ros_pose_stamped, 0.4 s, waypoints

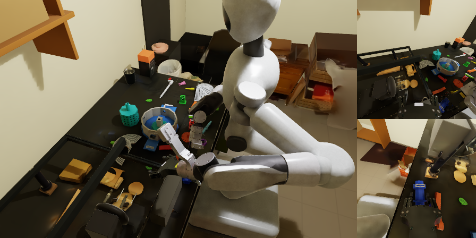R 183 266 37, 0 73 -68, 98 15 15, 47. L 253 438 279, 74 -29 -60, -37 -93 0, 69. Camera 44 879 976, 21 -69 -69, -96 -29 0
right_pose: {position: {x: 0.1832, y: 0.2662, z: 0.0374}, orientation: {x: -0.574, y: -0.714, z: -0.311, w: 0.252}}
right_gripper: {position: 0.0473}
left_pose: {position: {x: 0.2528, y: 0.4376, z: 0.2790}, orientation: {x: 0.879, y: -0.168, z: 0.439, w: 0.081}}
left_gripper: {position: 0.0694}

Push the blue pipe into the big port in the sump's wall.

right_pose: {position: {x: 0.1842, y: 0.2776, z: 0.0265}, orientation: {x: -0.573, y: -0.716, z: -0.310, w: 0.251}}
right_gripper: {position: 0.0463}
